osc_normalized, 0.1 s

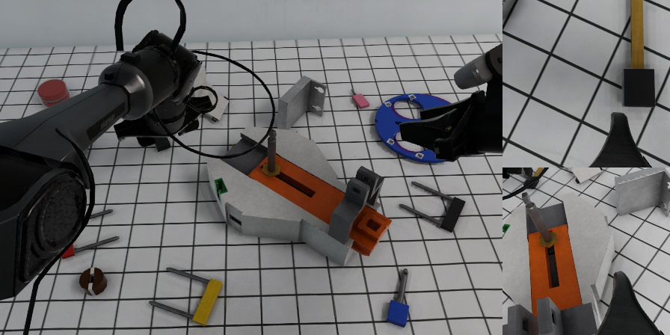R 409 -153 180, 56 63 -53, 65 -74 -19, 41. L 525 196 58, 42 21 -88, 43 -90 -2, 43. Camera 17 48 581, 64 1 -77, -1 -100 -2

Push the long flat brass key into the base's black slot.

[0.000, 0.000, 0.000, 0.000, 0.000, 0.000, 0.18, 0.016, 0.016, -0.045, 0.000, 0.003, -0.006, 0.11]
